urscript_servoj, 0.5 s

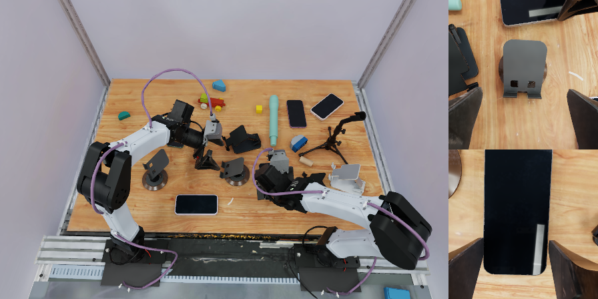R joints 51 72 33 -21 30 38, 211 -143 47, 65 3 -76, 9 -100 3, 70. L joints -23 99 68 -31 59 56, 293 40 128, -11 -88 -45, -99 11 4, 91. Camera -182 2 959, 51 2 -86, 2 -100 -1
servoj([0.8967, 1.2524, 0.5803, -0.3748, 0.5163, 0.6610]) # right
rq_move(58) # right
servoj([-0.4028, 1.7353, 1.1878, -0.5381, 1.0266, 0.9749]) # left
rq_move(0) # left

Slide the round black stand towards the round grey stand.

servoj([0.9040, 1.3118, 0.4961, -0.1844, 0.5728, 0.6984]) # right
rq_move(115) # right
servoj([-0.4210, 1.7001, 1.2124, -0.5453, 1.0191, 0.9661]) # left
